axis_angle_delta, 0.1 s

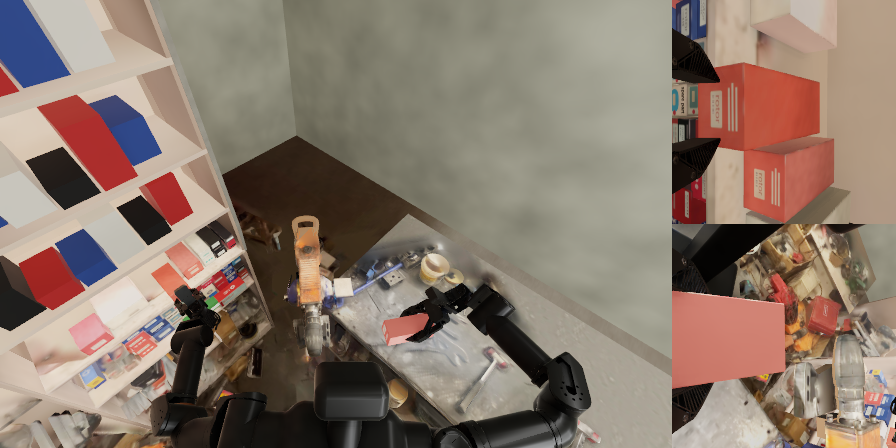R 356 -206 164, -27 70 -66, 96 28 -10, 65. L 495 704 15, 54 70 -47, 79 -61 0, 51. Camera -62 17 1206, 65 4 -76, 7 -100 1

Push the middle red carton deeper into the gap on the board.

right position: 1.4 3.2 2.1; rotation: 0.96 0.26 -0.06 0.7; gripper: 2.5
left position: 0.8 0.9 0.0; rotation: 0.96 0.12 -0.24 0.2; gripper: 5.1
